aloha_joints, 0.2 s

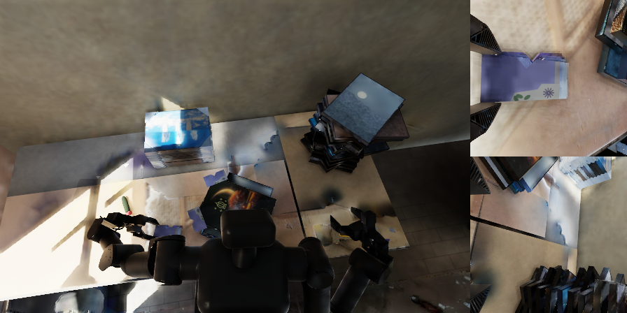R joints 34 -8 -60 -137 -4 41 75, 264 -450 306, 75 30 -59, 36 -93 -2, 103. L joints -8 44 5 -30 -22 -62 -82, 220 440 35, -6 -58 -82, -100 9 0, 63. Camera -101 36 1538, 46 -1 -89, 1 -100 1
[-0.146, 0.767, 0.085, -0.521, -0.377, -1.081, -1.422, 0.61, 0.593, -0.137, -1.040, -2.392, -0.077, 0.709, 1.302, 1.00]

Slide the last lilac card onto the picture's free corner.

[-0.162, 0.769, 0.076, -0.495, -0.383, -1.098, -1.415, 0.56, 0.593, -0.137, -1.040, -2.392, -0.077, 0.709, 1.302, 1.00]
